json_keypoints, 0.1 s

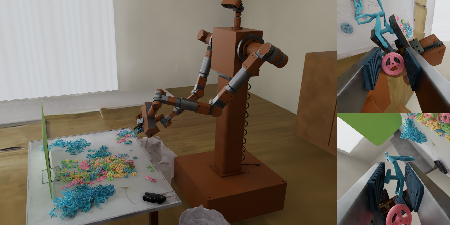R 600 -38 179, 73 69 5, -41 49 -77, 24. L 571 -14 209, 6 -73 -68, -8 -68 73, 29. Camera 1023 1679 930, -32 -88 -34, -94 34 0
{"right": {"points": [513.3, -120.3, 172.8, 609.5, -48.7, 195.7, 591.4, -27.1, 161.6]}, "left": {"points": [563.6, 73.7, 290.5, 569.3, -31.0, 227.3, 573.5, 2.2, 191.5]}}

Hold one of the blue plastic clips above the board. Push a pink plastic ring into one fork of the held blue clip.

{"right": {"points": [513.2, -120.2, 172.7, 604.4, -42.7, 186.2, 596.2, -33.0, 170.7]}, "left": {"points": [566.2, 74.4, 288.6, 573.4, -20.4, 214.8, 575.2, -6.9, 200.2]}}
